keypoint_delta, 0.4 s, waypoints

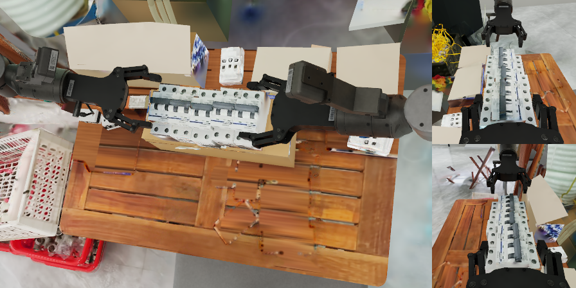R -131 668 229, -94 26 20, 19 -6 98, 71. L -298 667 261, 95 25 -18, -20 6 -98, 72. Camera 866, -26 93 25, 96 27 0

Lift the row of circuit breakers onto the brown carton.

R541430489519548498517540506 L456429506482551504486541512
